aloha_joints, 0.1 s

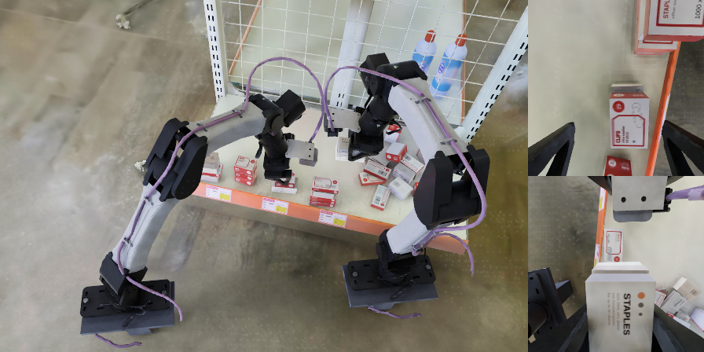R joints 7 80 77 -82 -14 -69, 235 -239 216, 5 25 -97, 97 -23 -1, 36. L joints -50 133 113 -58 11 51, 294 -95 75, -2 -28 -96, -98 21 -4, 76. Camera -377 32 1050, 56 -6 -83, -10 -99 0
[-0.878, 2.322, 1.972, -1.017, 0.201, 0.889, 0.84, 0.127, 1.400, 1.352, -1.438, -0.247, -1.209, 0.41]

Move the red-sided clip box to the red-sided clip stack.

[-0.882, 2.366, 1.952, -1.015, 0.200, 0.884, 0.71, 0.127, 1.400, 1.352, -1.438, -0.247, -1.209, 0.00]
